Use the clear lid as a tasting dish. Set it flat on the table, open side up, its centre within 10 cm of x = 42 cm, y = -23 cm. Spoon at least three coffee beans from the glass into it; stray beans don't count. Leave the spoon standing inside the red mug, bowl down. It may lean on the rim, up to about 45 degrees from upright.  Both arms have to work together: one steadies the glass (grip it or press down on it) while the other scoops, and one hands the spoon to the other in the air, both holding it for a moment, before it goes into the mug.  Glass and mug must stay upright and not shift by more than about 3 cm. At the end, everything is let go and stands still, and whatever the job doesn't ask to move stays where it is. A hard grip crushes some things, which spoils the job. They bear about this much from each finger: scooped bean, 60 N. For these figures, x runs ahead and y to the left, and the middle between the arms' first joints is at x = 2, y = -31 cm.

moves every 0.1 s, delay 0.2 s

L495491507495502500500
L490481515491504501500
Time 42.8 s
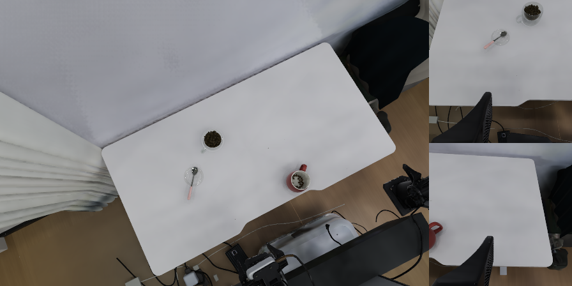C577 R656765292468562571588493547100 L516768217463567564588502548100

L483473526487506501500
L477470534486508502500
L470474544485509502500
L466479551484510501500
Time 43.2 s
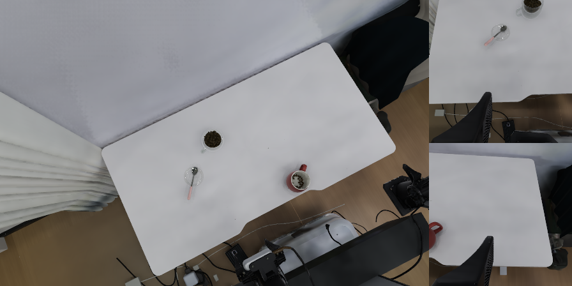C577 R656765292468562571588493547100 L513763221467575557590507544100

L460490559483511500500
L455499564483512500500
L452515569484513498500
L450527571484513497500
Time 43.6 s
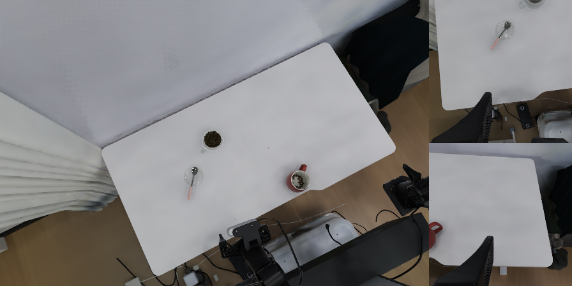C577 R656765292468562571588493547100 L501758237472586542594515531100

L449543569484513496500
L450555567485513495500
L454568559486513495500
L457577553487513494500
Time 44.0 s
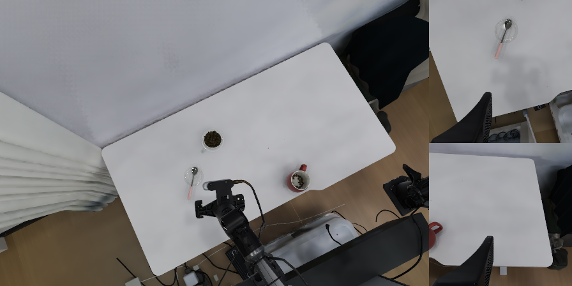C577 R656765292468562571588493547100 L485769259482595525598515513100

L463584543488512494500
L467587536489511494500
L475586526491510494500
L480583519492509494500
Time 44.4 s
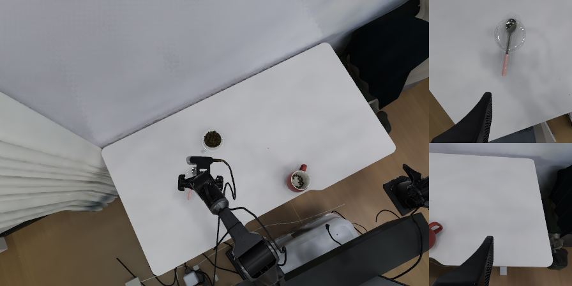C577 R656765292468562571588493547100 L471797275492599509600508496100

L485574512494508494500
L489566508495507495500
L494540505498504497500
L497518505
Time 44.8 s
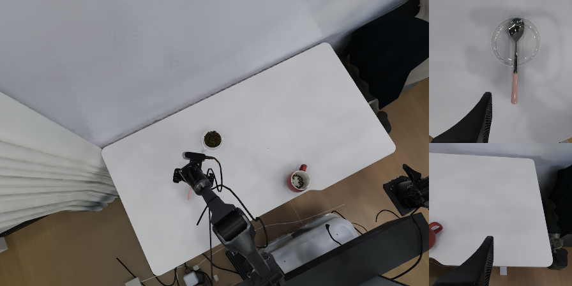C577 R656765292468562571588493547100 L465825280500600498599500485100

L498503505
L497498505
L498499504
L499500503
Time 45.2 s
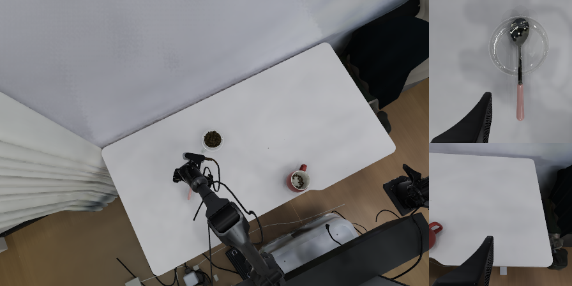C577 R656765292468562571588493547100 L464832280502600496598498482100

L500500502
hold
hold
hold
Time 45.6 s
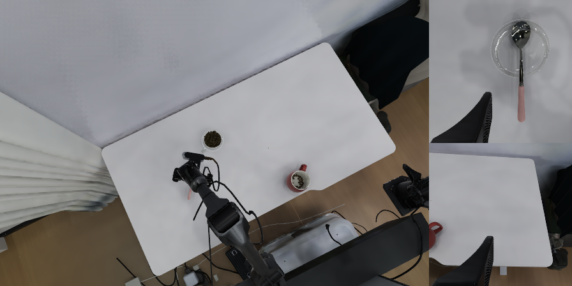C577 R656765292468562571588493547100 L464832281502600498598498483100

hold
L495507509
L491513519
L494524517
L500533511
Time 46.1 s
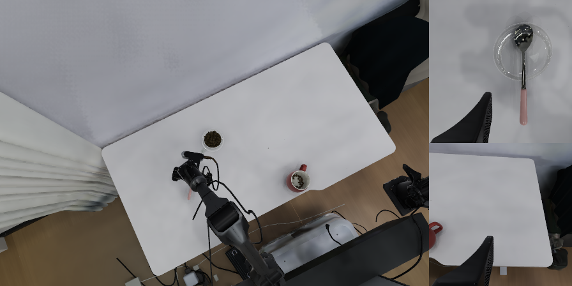C577 R656765292468562571588493547100 L462833283501600499599499483100

L504537503
L505538502
L504532503
L503528504
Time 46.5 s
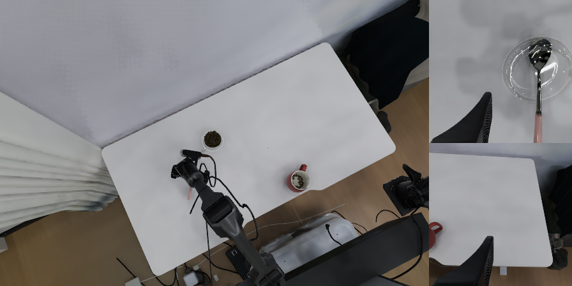C577 R656765292468562571588493547100 L461844285502600497598497483100

L503520504
L502515504
L502507504
L502502504
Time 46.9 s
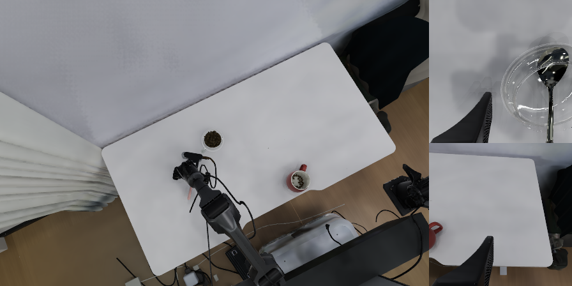C577 R656765292468562571588493547100 L461854285502600497598497483100

L503500504
L503499503
L503499503
L503500502
L502500501
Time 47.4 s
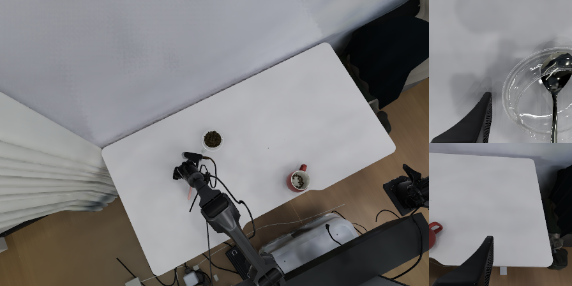C577 R656765292468562571588493547100 L461855286502600497598498483100

hold
hold
hold
L500499500500501500460
L500499500500501500460
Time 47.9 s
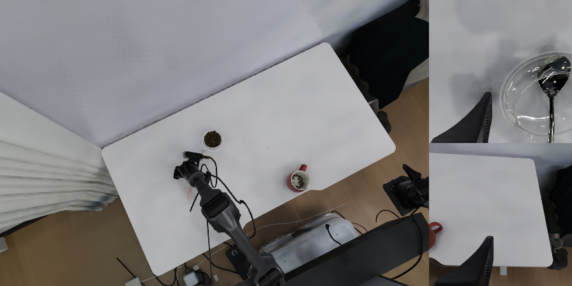C577 R656765292468562571588493547100 L462855286502600498598498483100

L500500500500501500460
L500500500500501500460
L500493500500500500460
L500486500
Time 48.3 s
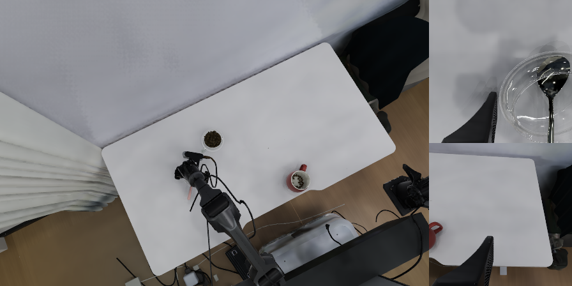C577 R656765292468562571588493547100 L462855286502600498598498483090

L509483499499496500490
L518481498500492500490
L537483497499482499490
L551486496499474500490
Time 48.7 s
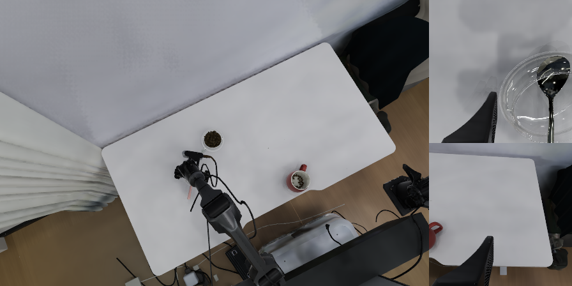C577 R656766292468562571588493547100 L464851286502600498599498486090

L562487500500466501490
L568488502501462501490
L566490507501461501490
L563492511501461501490
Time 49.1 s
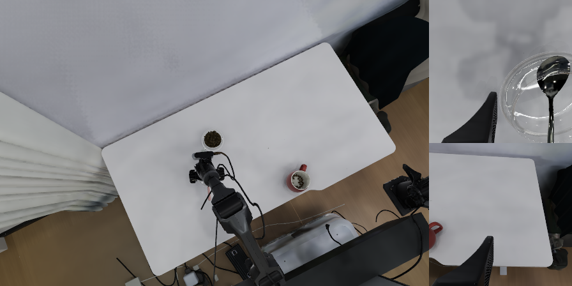C577 R656766292468562571588493547100 L481848285503600497599497515090

L556495521500462502490
L551498528500463502490
L549502539500462501490
L549506545499460501490
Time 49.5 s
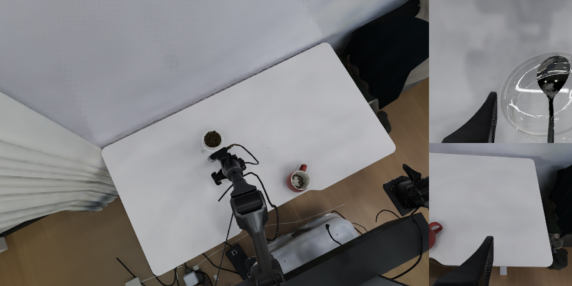C577 R656766292468562571588493547100 L505846292502600499580499559090

L546510544498462500490
L542511543498463500490
L531511532498472501490
L521511523497478501490
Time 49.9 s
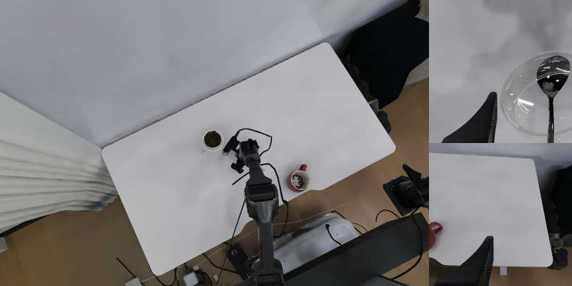C577 R656766292468562571588493547100 L520848307501600500553499585090

L509511510497488501490
L501511502498494501490
L497510498
L497509498
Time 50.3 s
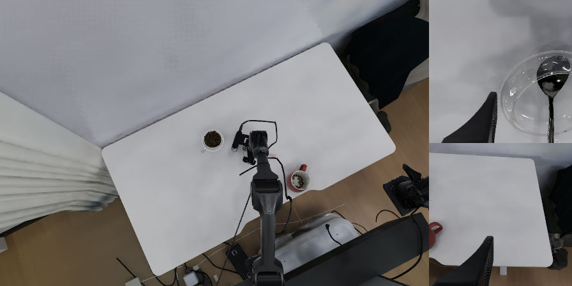C577 R656766292468562571588493547100 L528853315501600500532500595090

L497506500
L497502502
L497502500
L497502500
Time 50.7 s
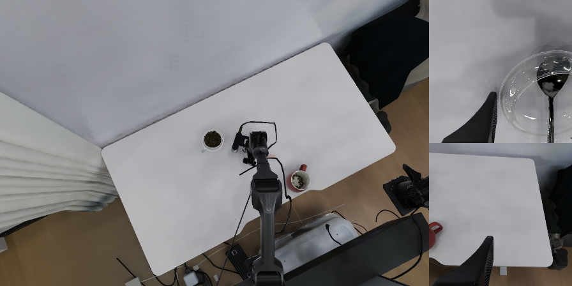C577 R656766292468562571588493547100 L528855314501600498531501595090

L496502499
L497502499
L497502499
L497502499
L497502499
L498502499
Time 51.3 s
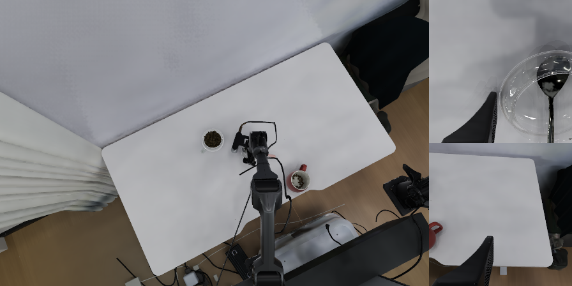C577 R656766292468562571588493547100 L528855315501600499531501595090

L499502499
L499502499
L499501499
L499501498
L499501498
L499501499
L499501498
L500501498
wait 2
L500501499499500500514
L500501499499500500510
L500494499499500500508
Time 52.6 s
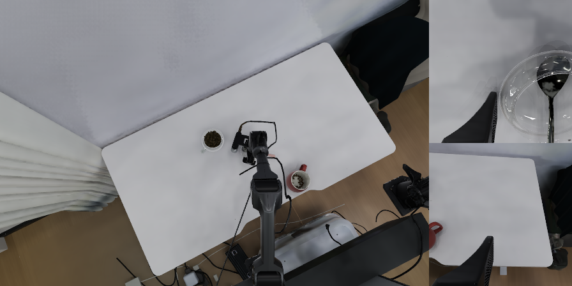C577 R656766292468562571588493547100 L527855315500600499531501595090

L500485502
L514479497
L528472493
L540475492502500500466
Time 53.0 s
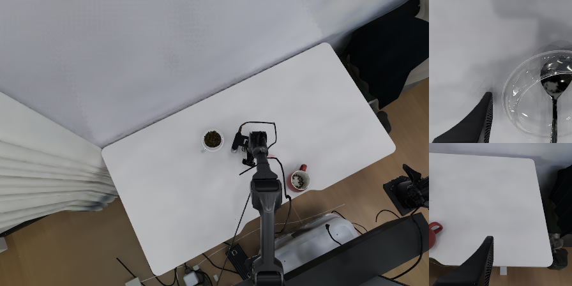C577 R656766292468562571588493547100 L527855314500600497531503595099

L547482493503501500466
L534492499503501499460
L518497504503501499470
L507496507503500499484
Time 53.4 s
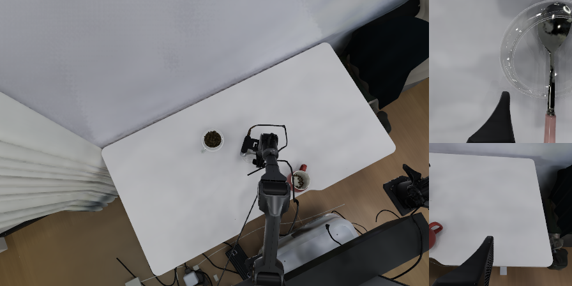C577 R656766292468562571588493547100 L538851309499600495531505595061

L504495507
L503494507
L503494507
L503494507
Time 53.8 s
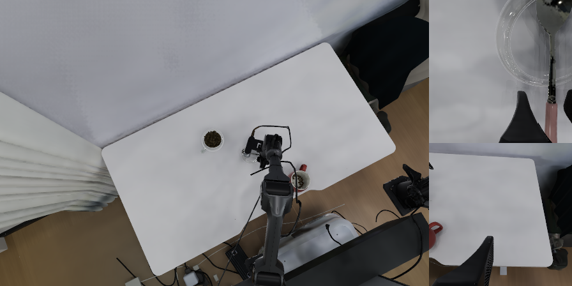C577 R656766292468562571588493547100 L540852308499600495531505595039

L503493507
L503494507
L502494506
L502495505
L502496503
L502496502
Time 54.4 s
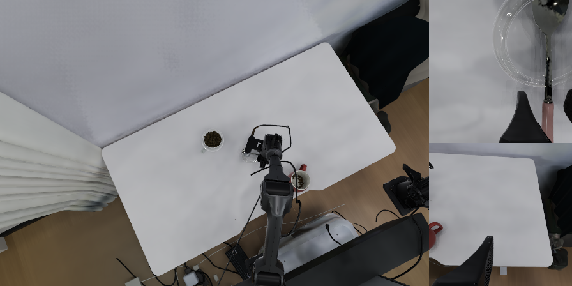C577 R656766292468562571588493547100 L540851309500600496531504595039

L501498501
L501499501
hold
hold
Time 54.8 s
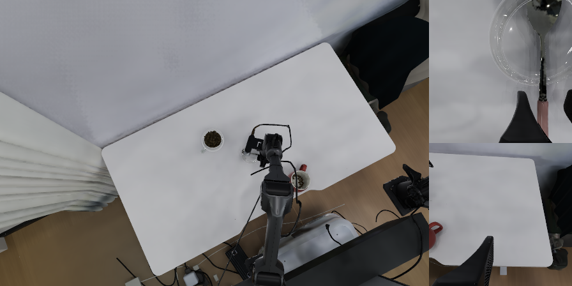C577 R656766292468562571588493547100 L540850310500600497531503595039

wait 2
R488490515501496501495 L502500496500500500461
R475481530503493502495 L504500493500501500461
R459474545505489504491 L504501493500500500478
R449469553507487505493 L502502494500500500491
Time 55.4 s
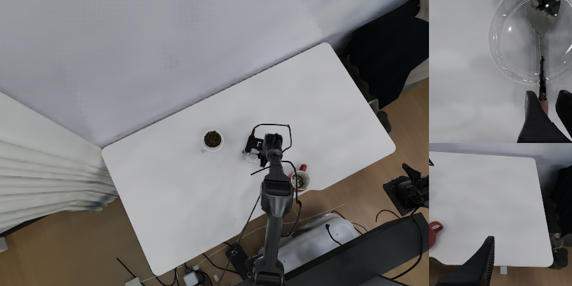C577 R655765294467564570587493548097 L541850310500600498531502595016

R436472555508485507491 L501502495499500500492
R428476555509485507494 L500502496499500501492
R418487550509485508492 L506501494
R412494547508485509494 L512499492
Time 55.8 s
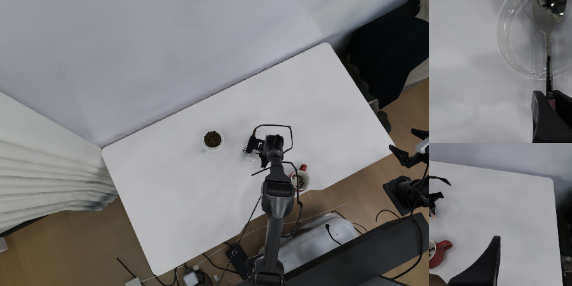C577 R638759310454560565579494561086 L541850310500600499531501595009

R406506537508484509491 L515493491
R403514530509484509493 L515487492
R402524515508484510491 L508472495
R404533506507484510494 L502460497
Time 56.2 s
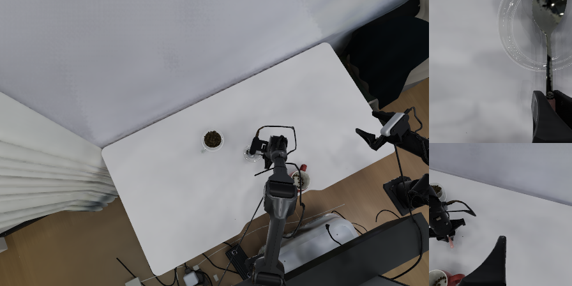C577 R609762324439554558567496574075 L545849308500600498531501595009

R412538494507485511491 L491453497
R418544485505485511493 L484452496
R429547475505486511491 L472455495497501501492
R437548468504486511494 L463457495497501501492
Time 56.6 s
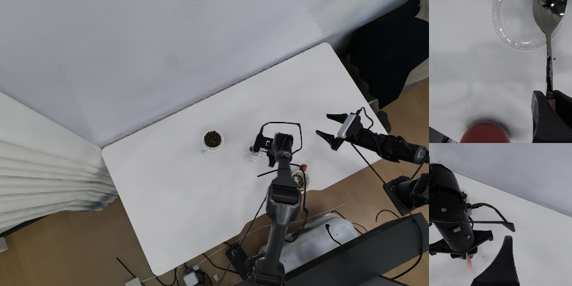C577 R579779324426548548553497585064 L547835309500600501531499595009

R450545464504487510492 L462462497
R459542464504488510494 L465466499
R470535466503490509491 L478478499
R477530469503491508493 L489489498
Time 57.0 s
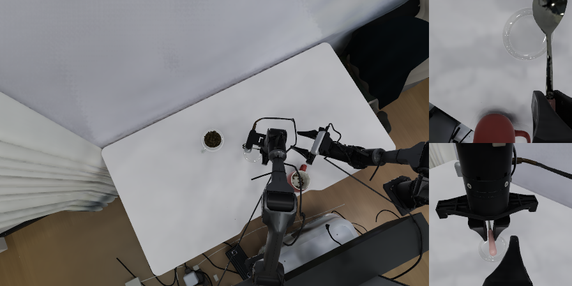C577 R560799314417542537539497592053 L537822309500600500531501595009

R485514480502494507500 L496497497
R490501490501497505500 L497499497
R493494497501499504500 L497499498
R494493499501499504500 L497499498
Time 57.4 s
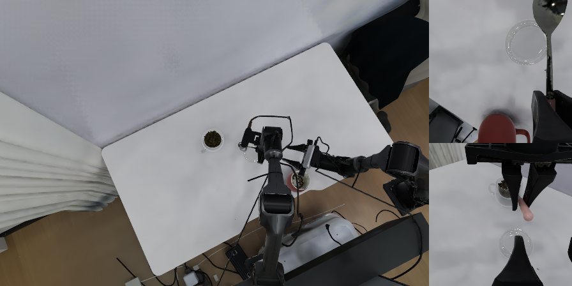C577 R555810305412537530532497595046 L534818309499600499531501595009

R496493499501499503500 L497499498
R496494499501499503500 L498499499
R497495499
R497496499
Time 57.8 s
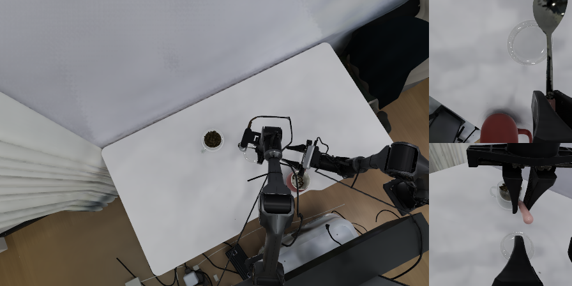C577 R554810305411535530531498595046 L533818309499600498531502595009

R499499499
hold
hold
hold
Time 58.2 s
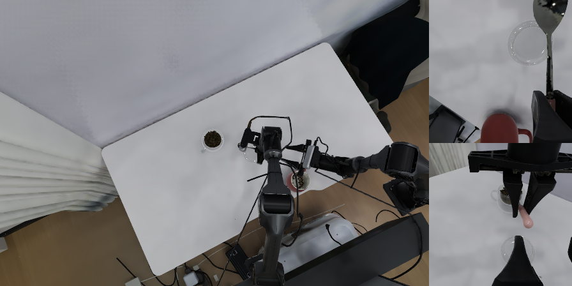C577 R553808305411534530531498595046 L533818309499600498531502595009

hold
R487505501
R475508502
R470511504
R473513506
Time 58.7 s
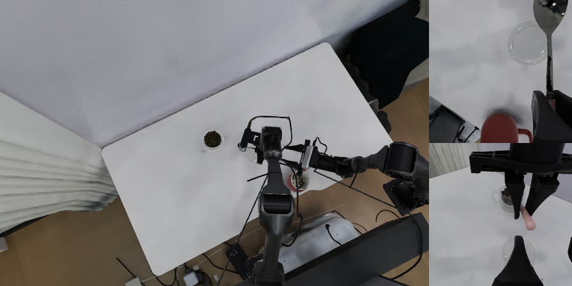C577 R551809304410532529530498595046 L533817309499600498531502595009

R479514507499502497490
R483513507499502497490
R491509505499502497460
R497506504499501498464
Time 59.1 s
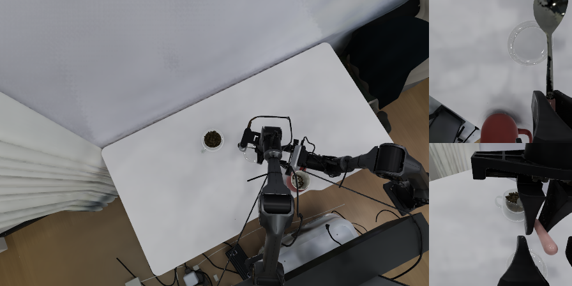C577 R541812305409532528529498596039 L533817309499600498531502595009

R501504503499501498479
R501504501499501498490
R501504501500501498490
R501504501500501498490
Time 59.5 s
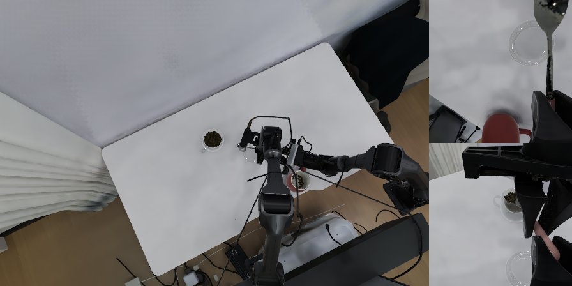C577 R539813306410532529530498595011 L533817308499600498532502595009

R501504501
R501504501
R501504501
R501504500
R501503500
R501503500
R501503500
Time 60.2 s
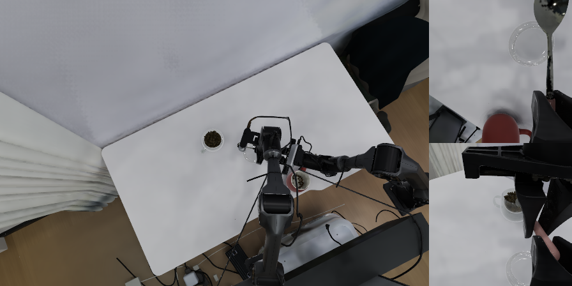C577 R539813307410532529530498595011 L533817308499600498532502595009

R501503500
R501503500
R501503500
R501502500
R501502500
R501502500
R501502500
R501502500
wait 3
L500500500500500500522
L501499500500500500522
L500494500500501500530
R498490501501500504490 L497489500500502500516
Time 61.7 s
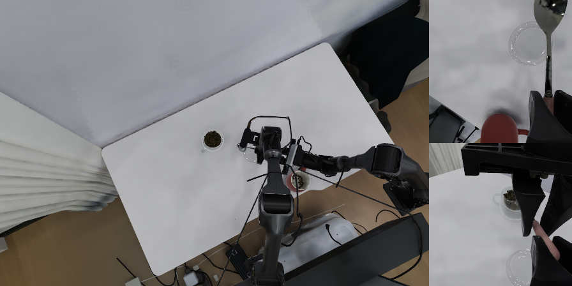C577 R540816306412537529530498595011 L534817309499600498530502595028

R497486501501500505490 L488479502499501500517
R497487501501500505490 L481471503499501500511
R497489501501500504490 L476484502499514496511
R498491501 L473501501500526492506
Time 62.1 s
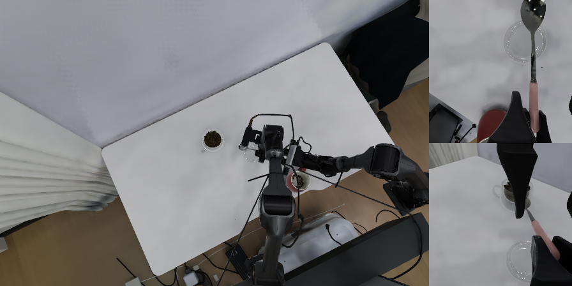C577 R540816306412537529530498595011 L534811311500600500530500595054

R492494504500499500490 L470516501503538489509
R486497508499499497490 L468522502507544487506
R479499511498499495490 L465526503512548488509
R476500512498499494490 L463528504516549489506
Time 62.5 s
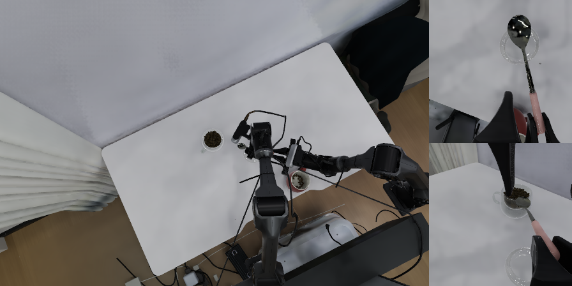C577 R539814307411535529530498595011 L527810312510599502555493584064

R474501513498500492490 L459527505521549492509
R473503513498500491490 L456525505524549494506
R472506514497500490490 L452523504528547499509
R473508515497500490490 L449521503530545502506
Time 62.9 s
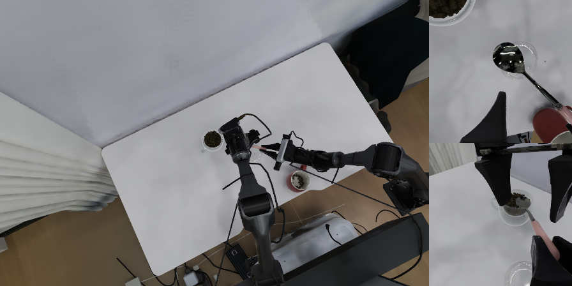C577 R530812311412539529530499595011 L515816314527596511586471541075

R474509515497500490490 L447520500530540507509
R475508515497501491490 L446520497529537510506
R477506515498501492490 L448520494527532513509
R479507513498500491490 L449518493525529514506
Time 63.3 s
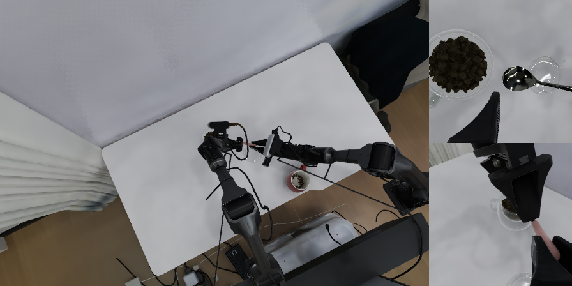C577 R520812315416547528531499595011 L497821317535589530593470480088

R483507511498500492490 L455516492521523514509
R486507510498500493490 L461514490517519513506
R492507507499500495490 L475512491510512509500
R497507504499500496490 L488511492504507504500
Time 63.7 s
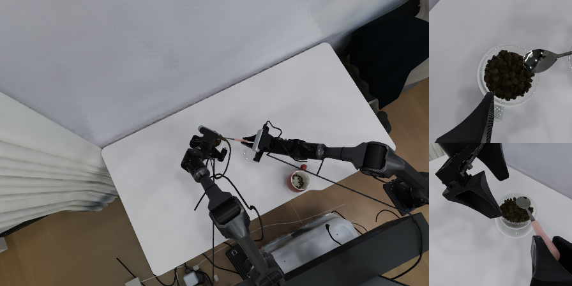C577 R513813318419552527531499595011 L483823317533584543587491452097

R500507503500500497490 L496511493501503501500
R501506503 L498510493
R501504503 L498510493
R501504503 L497510493
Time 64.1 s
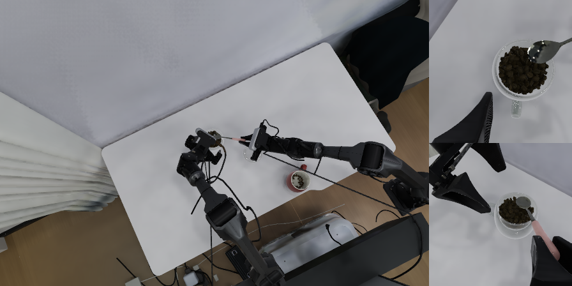C577 R512814319420554526531499595011 L479824317531583547584499446099

R501503502 L498509494
R500502502 L498506496
R500501501 L498502498
hold
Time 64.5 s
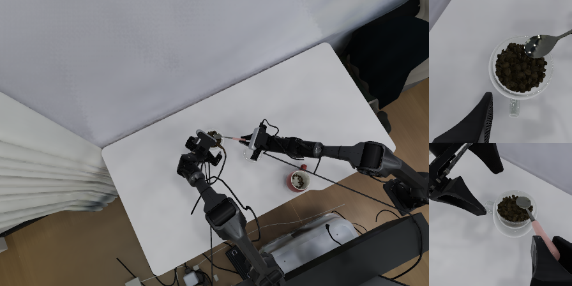C577 R512814319421555526531499595011 L480826315532583546583498445099

hold
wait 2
R499501501509494496490 L495505506
R498502503519488493490 L491510513
R496503505529482490490 L495515515
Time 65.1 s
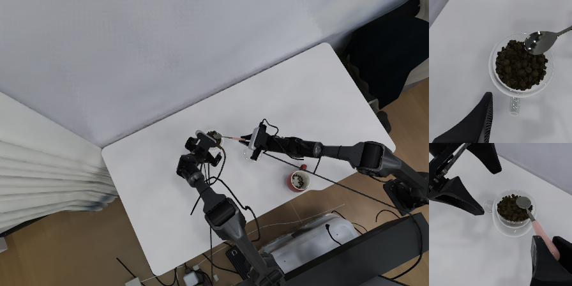C577 R512815320421556526530498595011 L479826315532583546583498445099

R495504505535479488490 L502518514
R495504505538477487490 L508520512
R495504505539476486490 L510521514
R495504506536477486490 L511519516
